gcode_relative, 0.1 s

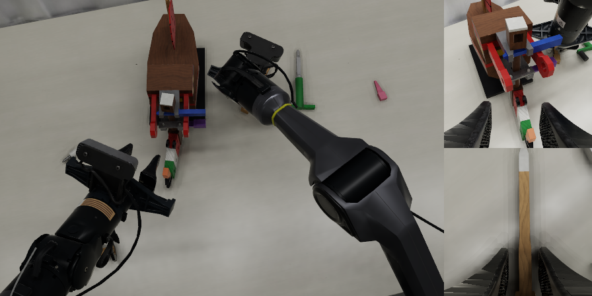R 496 -103 17, 31 -22 -92, -57 -82 0, 24. L 328 110 183, 73 -40 -55, -51 -86 -5, 39. Camera 76 18 904, 33 -4 -94, -13 -99 0

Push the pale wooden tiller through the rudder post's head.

T1 G91 G1 X0.9 Y0.5 Z0.3 A0.1 B0.0 C0.1 S23.9
T2 G91 G1 X0.0 Y0.0 Z0.0 A0.0 B0.0 C0.0 S40.0
